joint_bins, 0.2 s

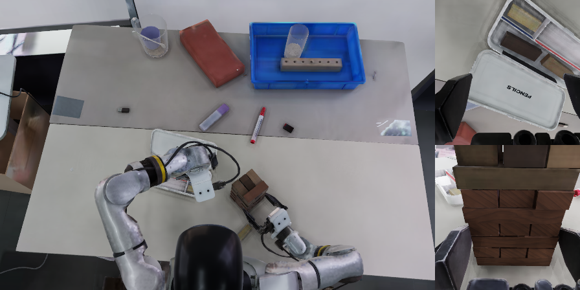R joints -29 -66 100 8 41 -66 -23, 227 -115 35, 75 64 -15, 65 -76 -1, 70. L joints -118 43 -109 0 -13 -10 -65, 290 51 127, 15 4 -99, -32 95 -1, 80. Camera -16 -16 1086, 37 1 -93, 1 -100 0

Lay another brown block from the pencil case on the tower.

128 128 128 128 128 128 128 178 141 145 121 147 169 73 156 255
